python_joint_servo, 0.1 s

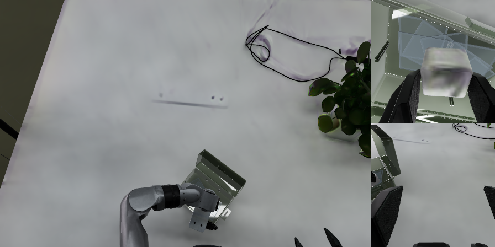R joints 22 -20 -68 -35 32 43 72, 168 -284 179, 90 36 -26, 36 -93 -6, 82. L joints -89 29 -90 5 29 -24 -65, 262 -4 39, 20 -5 -98, 24 97 0, 43. Camera 60 55 1057, 42 3 -91, 9 -100 2
right.servo_j([0.386, -0.350, -1.195, -0.612, 0.551, 0.750, 1.259])
right.gripper.move(0.082)
left.servo_j([-1.547, 0.508, -1.571, 0.086, 0.512, -0.417, -1.135])
left.gripper.move(0.043)

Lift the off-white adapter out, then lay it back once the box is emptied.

left.servo_j([-1.601, 0.554, -1.533, 0.030, 0.436, -0.431, -1.196])
left.gripper.move(0.027)
